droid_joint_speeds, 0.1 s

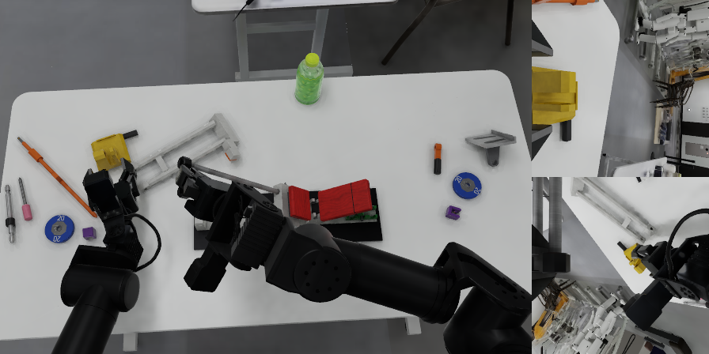R joints -45 -18 67 -104 74 6 57, 492 137 273, 67 51 -54, 1 72 69, 14. L joints -17 25 -32 -64 43 -4 30, 606 337 59, 90 28 -34, 30 -95 0, 65. Camera 154 25 1107, 37 -2 -93, -6 -100 0

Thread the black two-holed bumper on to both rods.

[0.05, -0.11, 0.00, -0.04, 0.00, 0.00, -0.08, 1.00, 0.00, 0.00, 0.00, 0.00, 0.00, 0.00, 0.00, 0.39]
